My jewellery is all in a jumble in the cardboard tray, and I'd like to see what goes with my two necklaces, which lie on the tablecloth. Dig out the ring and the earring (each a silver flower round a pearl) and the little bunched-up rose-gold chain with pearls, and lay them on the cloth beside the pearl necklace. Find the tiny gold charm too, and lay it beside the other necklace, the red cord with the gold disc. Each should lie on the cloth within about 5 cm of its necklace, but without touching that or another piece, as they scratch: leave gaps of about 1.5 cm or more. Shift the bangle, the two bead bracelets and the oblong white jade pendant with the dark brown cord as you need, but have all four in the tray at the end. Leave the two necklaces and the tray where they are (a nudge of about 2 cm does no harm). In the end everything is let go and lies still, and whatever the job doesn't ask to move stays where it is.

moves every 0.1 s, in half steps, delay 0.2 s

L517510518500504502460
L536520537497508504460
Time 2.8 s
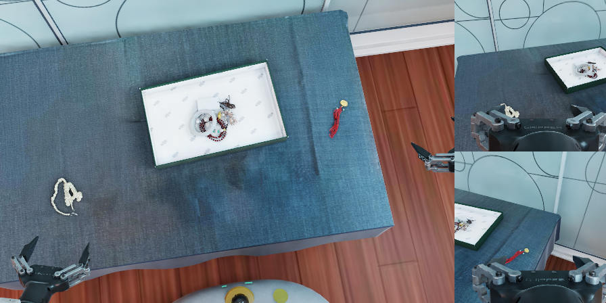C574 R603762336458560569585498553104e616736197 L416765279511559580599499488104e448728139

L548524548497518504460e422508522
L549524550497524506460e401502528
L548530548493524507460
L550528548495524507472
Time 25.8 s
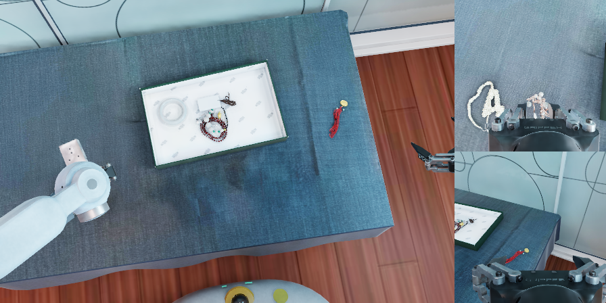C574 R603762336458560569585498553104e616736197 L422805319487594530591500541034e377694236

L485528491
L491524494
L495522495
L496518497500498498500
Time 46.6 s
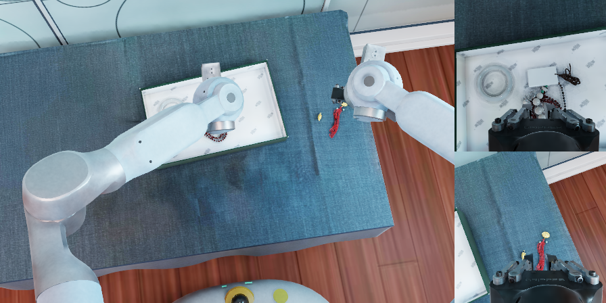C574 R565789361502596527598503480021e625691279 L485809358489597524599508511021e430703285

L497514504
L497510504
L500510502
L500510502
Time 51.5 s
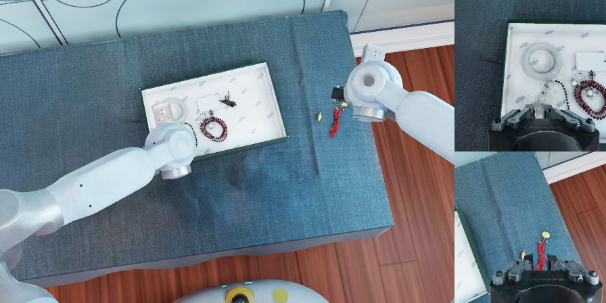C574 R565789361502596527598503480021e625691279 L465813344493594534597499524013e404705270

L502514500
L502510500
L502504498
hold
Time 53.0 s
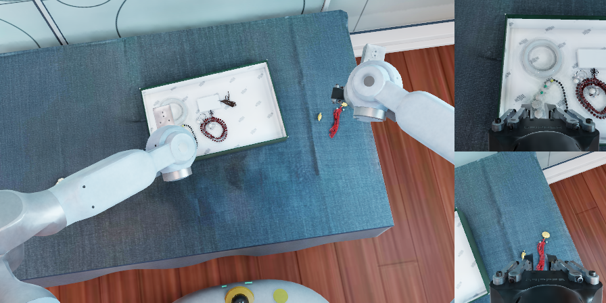C574 R565789361502596527598503480021e625691279 L466816344493594534597499524024e405706270

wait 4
L504482501500498500500
L507464503500496500500
L522450510498484498500
L531450516495472493500
L553466520496470491500
L551480522495470495500
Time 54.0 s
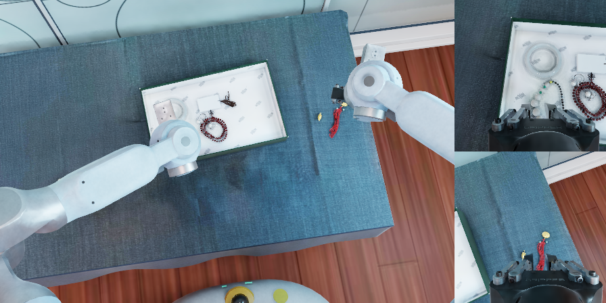C574 R565789361502596527598503480021e625691279 L466811343491594531595499530024e406704270

L536492513496482497500
L528498512498484498500
L525504509496480497500
L535502509497484495500
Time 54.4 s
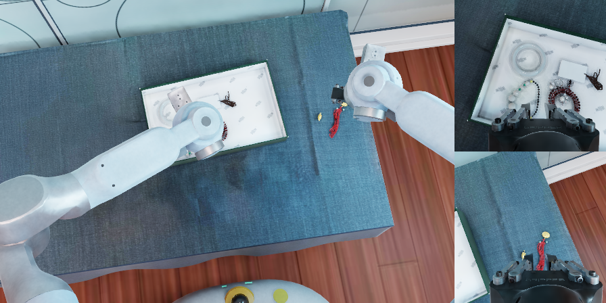C574 R565789361502596527598503480021e625691279 L477806347489596526587496549024e415706276

L523500507496486497500
L515504505496488497500
L513506505498490498500
L510508502498492498500
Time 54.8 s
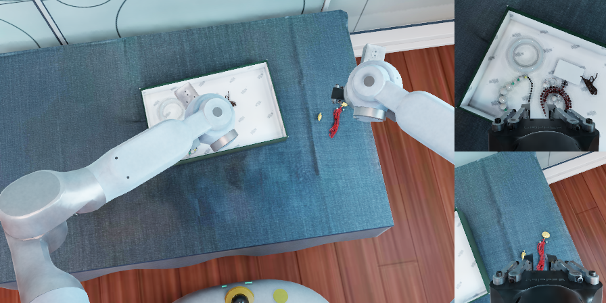C574 R565789361502596527598503480021e625691279 L482807348489597523581496558024e421709278

L512508502496494497500
L511506504498492498500
L509506504498492500500
L510506500498494500500
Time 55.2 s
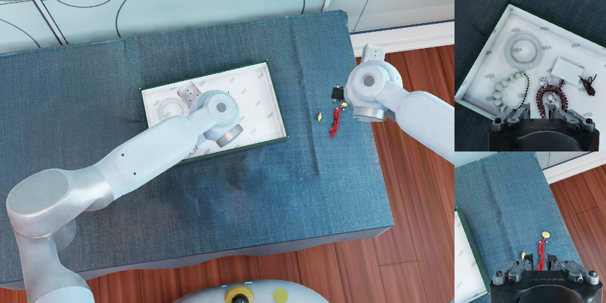C574 R565789361502596527598503480021e625691279 L484808349489597521578495563024e424710279

L506502501
hold
hold
hold
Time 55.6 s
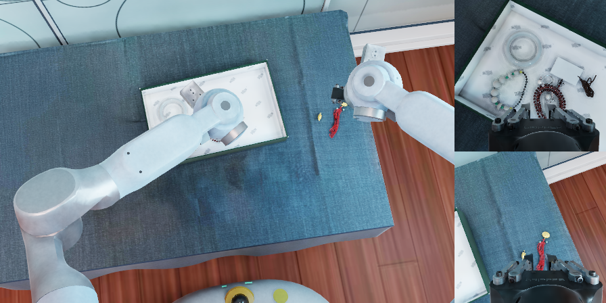C574 R565789361502596527598503480021e625691279 L485809349488597520575495566024e426711280

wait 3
L502514498500494500495
L502524500500490500495
L502522498498492500500
L497516504
L497516506502496498500
L497516504
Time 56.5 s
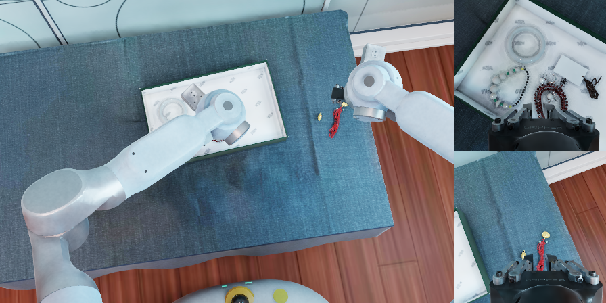C574 R565789361502596527598503480021e625691279 L485813349487597519572496569020e428713279

L498512502
L497510506
L499510504
L499512504
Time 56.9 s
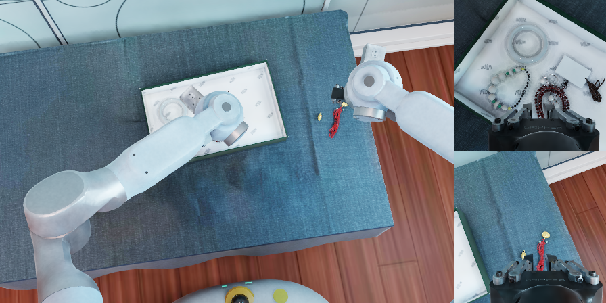C574 R565789361502596527598503480021e625691279 L485816349488597519571495571020e429714279

L500510502
L498506500
hold
hold
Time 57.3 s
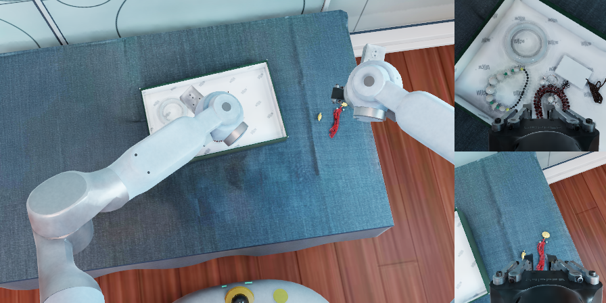C574 R565789361502596527598503480021e625691279 L485817350488597519570495571020e430715279

hold
L498502502500500502494
L500502502500500502494
L500500502500500500490
L500500502500500500491
L500500500500500500493
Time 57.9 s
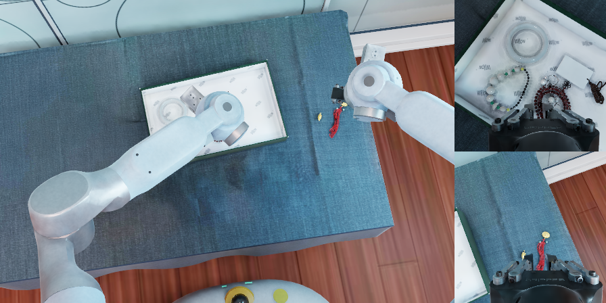C574 R565789361502596527598503480021e625691279 L485818350487597519570495571014e430715279

L500500500500500500495
L500500500500500500495
L500500500500500500495
L500490500500500500504
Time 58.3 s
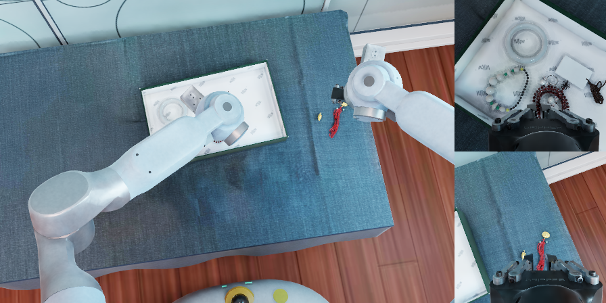C574 R565789361502596527598503480021e625691279 L485818350487597519570495571008e430715279

L500482500
L500468502
L497458506
L499452506
L499452506
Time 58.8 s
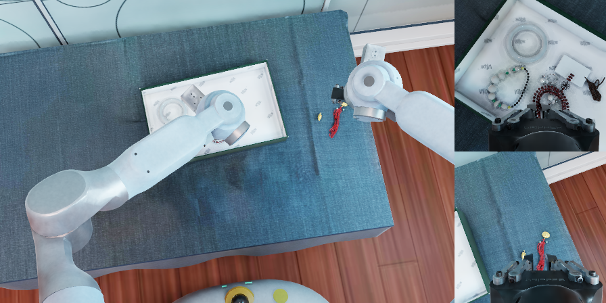C574 R565789361502596527598503480021e625691279 L485814349487597519571496571008e429713279

L499470506
L499488504
L498496502
L498498502
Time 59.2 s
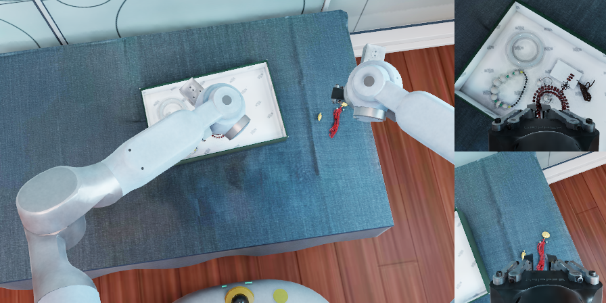C574 R565789361502596527598503480021e625691279 L485808350487597519571495570008e427710280

L496498501
L498498502
L498498502
L498498502
L498498502
L498498502
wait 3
L515498507500512500500
L530498512500524500500
L546498517502530500500
L548500517502532500500
L546508517500532500500
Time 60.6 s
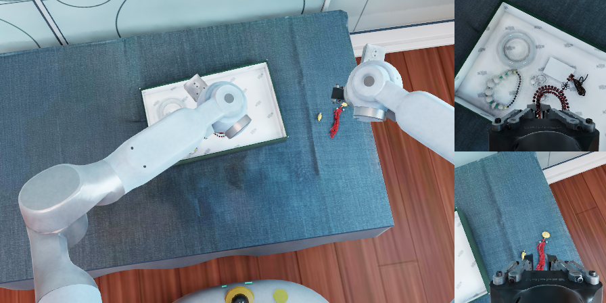C574 R565789361502596527598503480021e625691279 L489807351490597520578496563008e429710281

L542514516500530500500
L525510509500518500500
L513516505500514502500
L511524506502516500500
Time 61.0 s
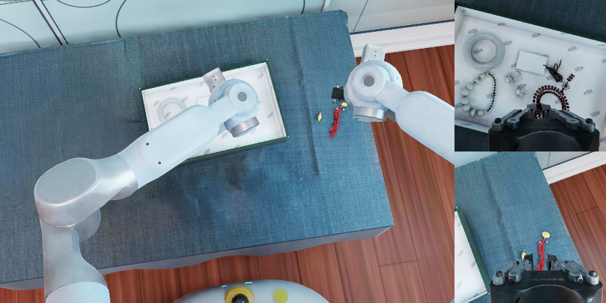C574 R565789361502596527598503480021e625691279 L497809354495597522589495545008e434709283

L514526503500514500500
L509522498500510502500
L509518498500506500500
L509518496
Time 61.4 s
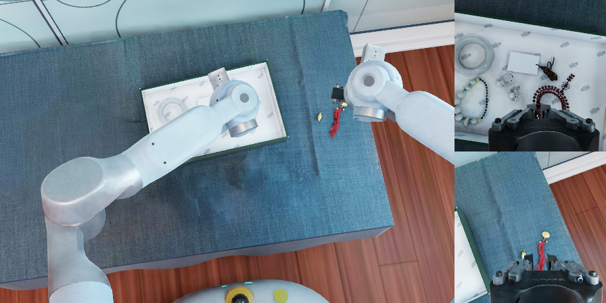C574 R565789361502596527598503480021e625691279 L499812356496597523593495536008e436709284

L505518497
L507516495
L507516495e509518494
L509516496e510520492
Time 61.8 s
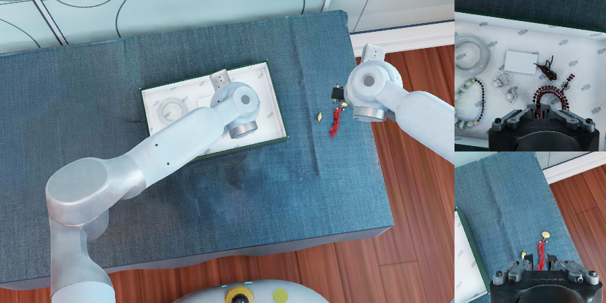C574 R565789361502596527598503480021e625691279 L499815356497597523594495535008e437711284

L509512494
L507506497
L507502497
L507502497
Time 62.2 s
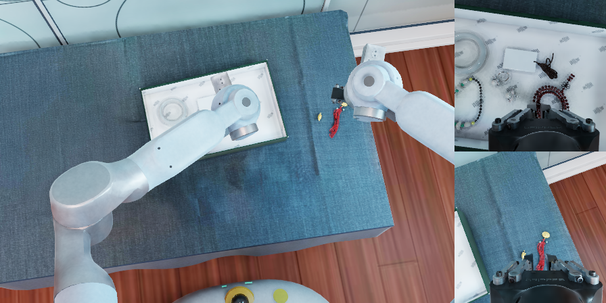C574 R565789361502596527598503480021e625691279 L500817356496597523594495535008e438713283

L507502497
L507502497
L507502497
L507502495
L507500497
L504500499
L504500499
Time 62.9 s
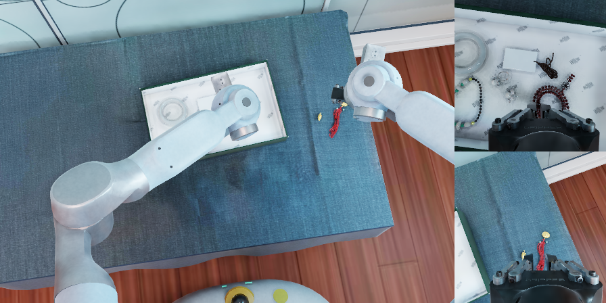C574 R565789361502596527598503480021e625691279 L500817356497597523594495535008e438713283

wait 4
L500500500500500500514
L500500500500500500512
L500500500500500500508
hold
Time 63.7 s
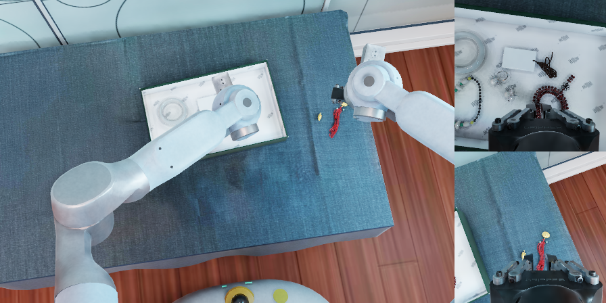C574 R565789361502596527598503480021e625691279 L500817356497597523594495534014e439713283

hold
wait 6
L496484499500502500509
L494466501500504500509
L481462504504518503506
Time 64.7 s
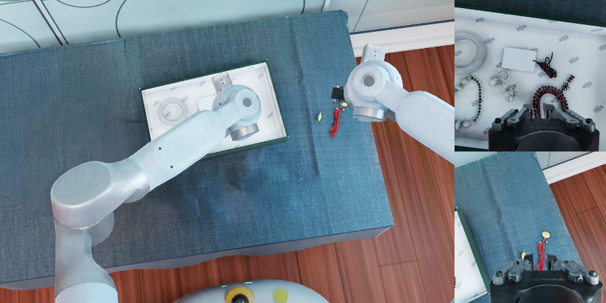C574 R565789361502596527598503480021e625691279 L500817355497597522594495534020e438713283

L474466507506530503500
L467480502504534503500
L463486503504534503500
L459492502505532505500e453482491
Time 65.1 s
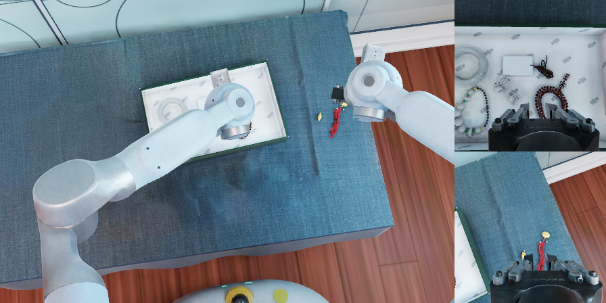C574 R565789361502596527598503480021e625691279 L498811355500597525598495519027e432709283

L457496502505532505500
L462500499504534503500
L457500502504532503500
L471500501502518502500e480460506
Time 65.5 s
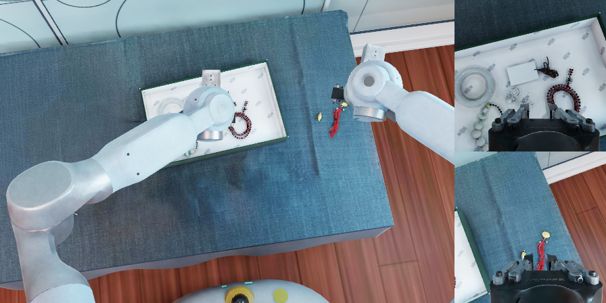C574 R565789361502596527598503480021e625691279 L491809356505596527600497493027e423705281

L476500499502516502500e488452510
L473496503503522505500
L467500502503518505500
L475500501502510502500
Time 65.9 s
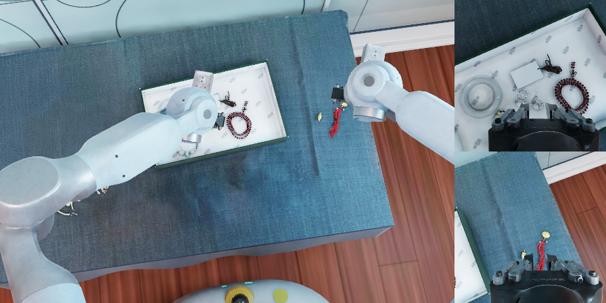C574 R565789361502596527598503480021e625691279 L487809356509596528597498476027e419698282

L482500499502510502500e502456513
L483498503502512502500e505446517
L476498506501512504500
L481500504502510502500
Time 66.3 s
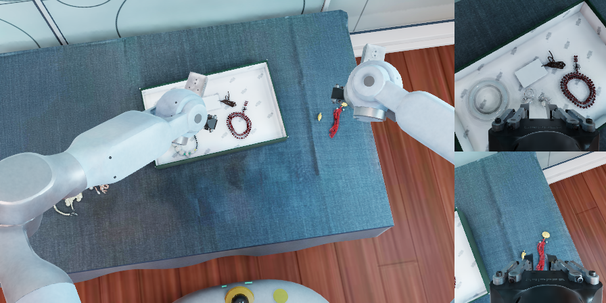C574 R565789361502596527598503480021e625691279 L483810356511595528594499467027e417693282

L481500502502510502500e502466509
L479500502502508502500e506458511
L485496503
L494498501
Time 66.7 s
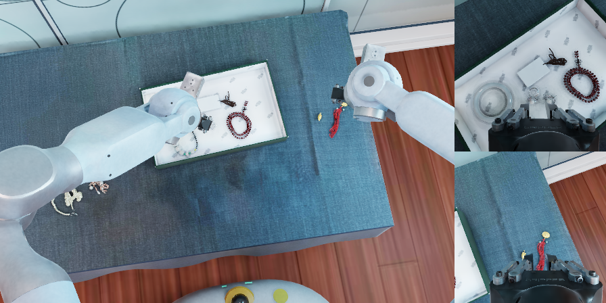C574 R565789361502596527598503480021e625691279 L481810356512595528591500460027e417687284

hold
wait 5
L501512504
L502522509
L501524504
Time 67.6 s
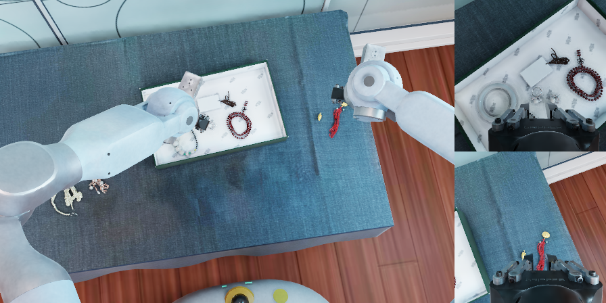C574 R565789361502596527598503480021e625691279 L480809357512595529591501458027e418684284

L500520502e522494510
L501518504e524490513
L497512506
L495510505
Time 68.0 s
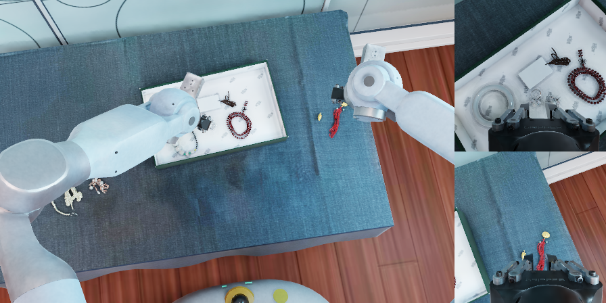C574 R565789361502596527598503480021e625691279 L481814357512595528591501458027e421685286

L499512504
L502514500
L500516500e515498507
L498512500e515494507
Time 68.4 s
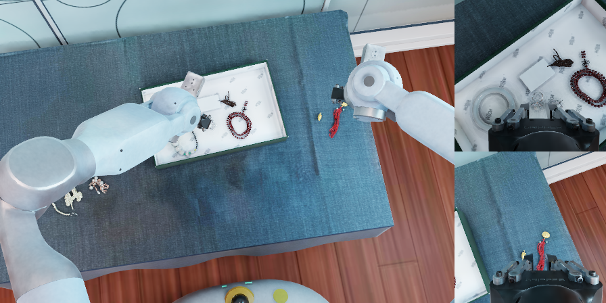C574 R565789361502596527598503480021e625691279 L480815359512595529591501458027e424685287

L496504501
L497498504
hold
hold
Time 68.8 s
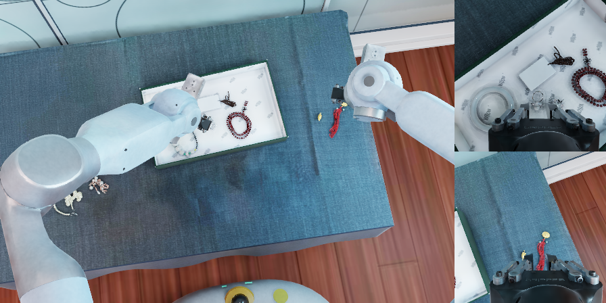C574 R565789361502596527598503480021e625691279 L480817359512595529591501458027e425685288

L500500500500500500494
L500500500500500500494
L500500500500500500488
L500500500500500500488
L500500500500500500489
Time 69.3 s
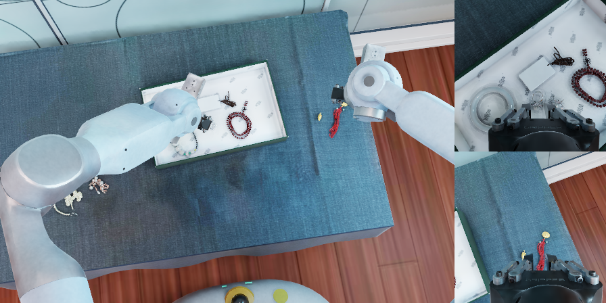C574 R565789361502596527598503480021e625691279 L481817359512595529591501458021e425685288

L500500500500500500492
L500500500500500500495
L500500500500500500495
L500492500500500500504
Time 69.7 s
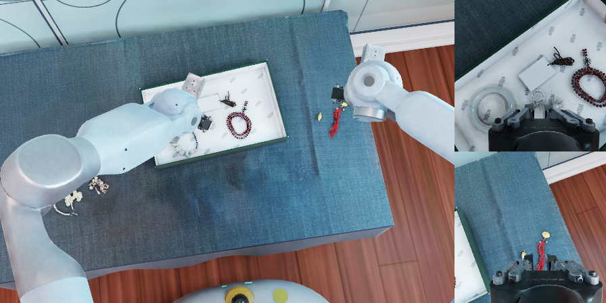C574 R565789361502596527598503480021e625691279 L481817359512595529591501458014e425685288

L500482500
L498462500
L496448499
L499444504
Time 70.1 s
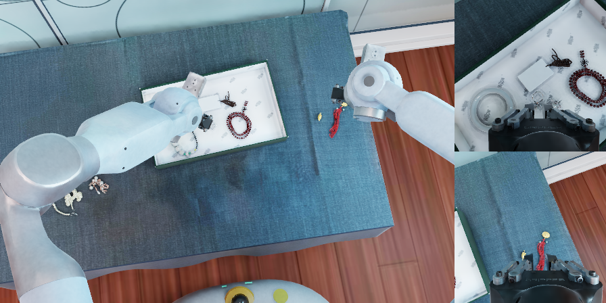C574 R565789361502596527598503480021e625691279 L481815359512595529591501458014e425684288

L502448500
L500470500
L500490500e502486500
Le504492503
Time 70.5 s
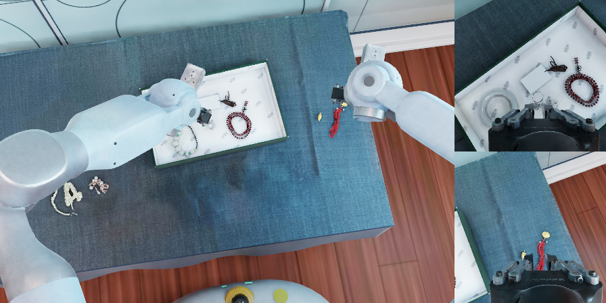C574 R565789361502596527598503480021e625691279 L481805359512595529591502458014e422677287

hold
hold
hold
hold
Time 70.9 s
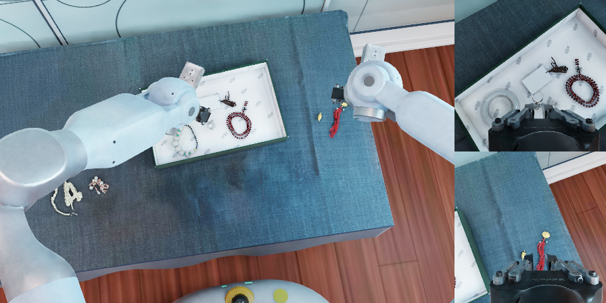C574 R565789361502596527598503480021e625691279 L480804359511595529591502458014e421675287

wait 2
L473498491500492500500
L447498481500486500500
L425500479500482500500
L427500476500482500500
L428498474500482502500
L454498483500490502500
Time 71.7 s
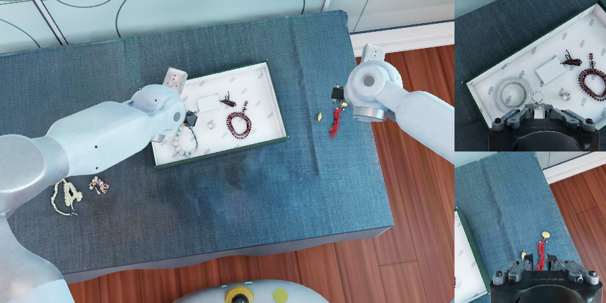C574 R565789361502596527598503480021e625691279 L470804356509595530595501468014e415674284

L454500485500490500500
L441498480500484500500e469484480
L421500477500480502500e461484472
L452498485500490502500
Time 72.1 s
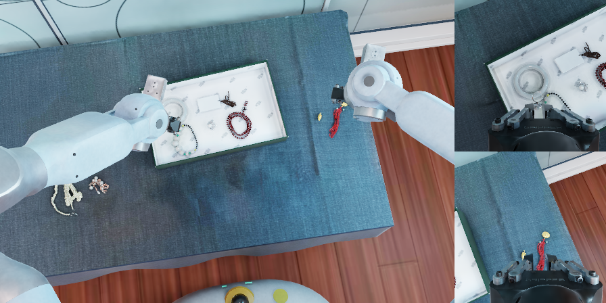C574 R565789361502596527598503480021e625691279 L460803352506595530597501477014e408672279

L452500483500490500500
L439498480500484500500
L421500475500480502500
L454500485500488500500
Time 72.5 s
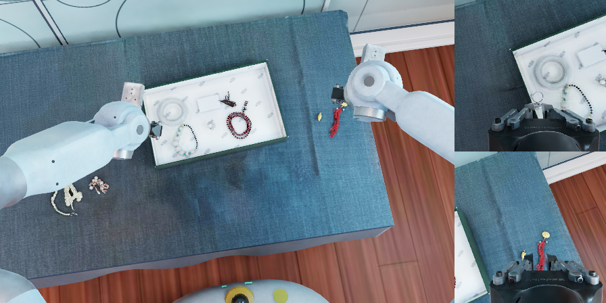C574 R565789361502596527598503480021e625691279 L449803348503595531599501487014e402670275

L454498483500490500500
L439498480500484500500
L423500475500480500500
L452500483500488500500
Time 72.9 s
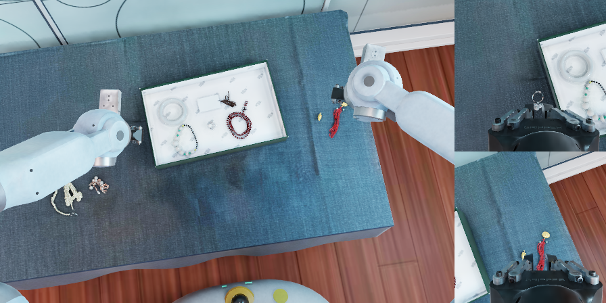C574 R565789361502596527598503480021e625691279 L438803344500595531600501497014e396670270

L452498483500488502500
L441498480500486502500
L423498475500482500500e461510452
L450500484500488500500e472512464
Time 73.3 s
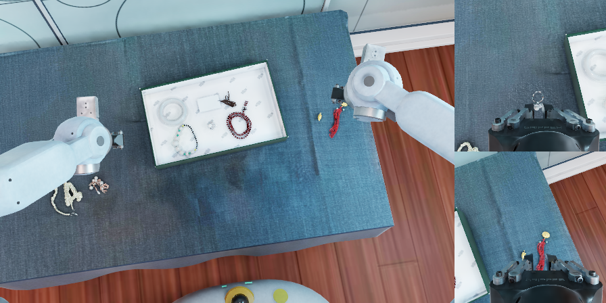C574 R565789361502596527598503480021e625691279 L427803341497595531600501507014e391669264

L454500483498488500500
L443498481500484500500
L423498475500480500500
L452500483500488500500
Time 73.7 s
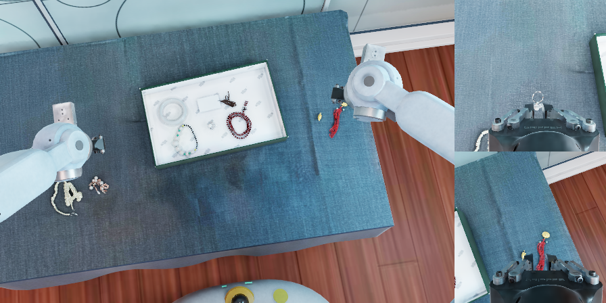C574 R565789361502596527598503480021e625691279 L415802337494595530599501517014e385670257

L452502485500488502500e481510470
L439502480500484502500
L424506473500482500500
L450504482500488500500
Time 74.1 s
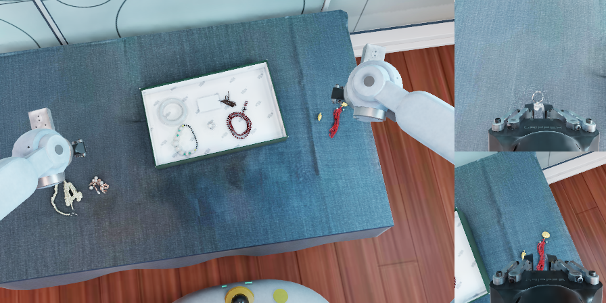C574 R565789361502596527598503480021e625691279 L404802333491595530596501527014e381670251

L466524487500488500500
L473542491500486500500
L474546489498488502500
L479536492498490502500
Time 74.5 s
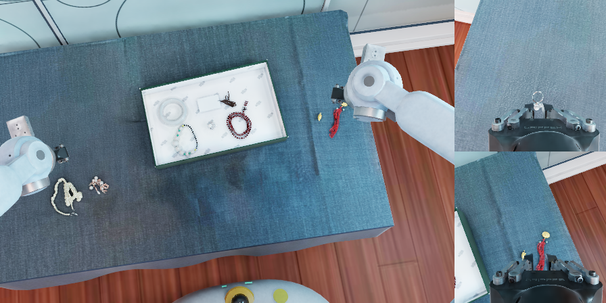C574 R565789361502596527598503480021e625691279 L395805330488595529593501537014e379672246

L483526495500492500500e499526496
L489524496e497524493
L491522494
L493518497
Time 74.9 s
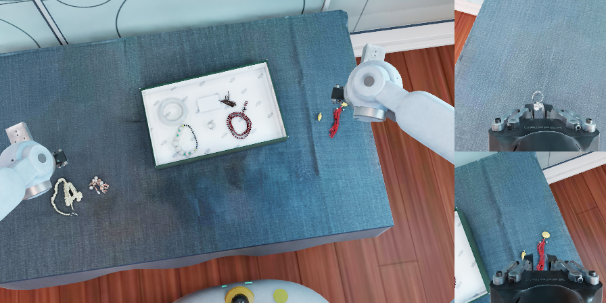C574 R565789361502596527598503480021e625691279 L392812329486595528591501542014e380676248

L496512501
L498512502
L496512499
L496514499
